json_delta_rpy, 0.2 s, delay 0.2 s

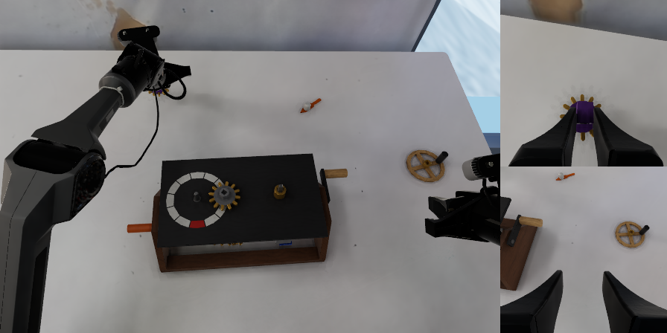R 237 -313 197, 65 14 -75, 20 -98 0, 39. L 619 200 70, 63 11 -77, 18 -98 0, 16. Camera 2 4 683, 52 -3 -85, -2 -100 2

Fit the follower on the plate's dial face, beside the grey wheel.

{"right": {"grip": 0.40}, "left": {"position": {"x": -2.4, "y": -3.7, "z": 1.8}, "rotation": {"roll": 0.0, "pitch": 0.1, "yaw": -0.1}, "grip": 0.06}}
